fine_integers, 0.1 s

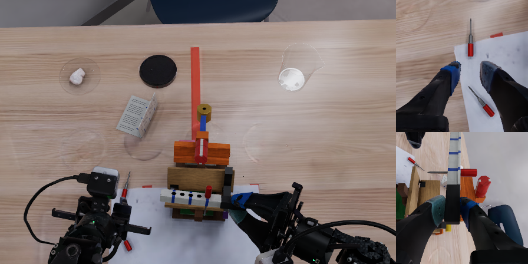R 228 -56 185, 49 84 -22, 59 -13 80, 15. L 262 152 65, 56 -9 -82, -21 -98 -4, 21. Camera 125 2 814, 33 -1 -94, -3 -100 0
22826,-5583,18526,-13031,-20328,-19290,1469,26198,15209,6513,29562,-3347,9301,2097

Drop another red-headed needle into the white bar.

22846,-5608,18498,-13052,-20336,-19282,0,26053,15011,5617,29608,-3175,8940,2214
